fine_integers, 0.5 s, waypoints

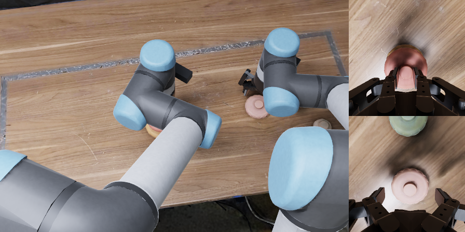R 549 -245 46, 0 0 -100, -69 -72 0, 85. L 539 43 77, 0 0 -100, -69 -73 0, 25. Camera 22 92 1146, 43 -7 -90, -16 -99 0
54924,-24504,4594,29146,-11690,19,8492,53908,4343,7736,29171,-11609,-62,2513

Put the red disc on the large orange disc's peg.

54868,-24505,4548,29137,-11687,53,8492,53941,4540,7136,29176,-11621,19,29
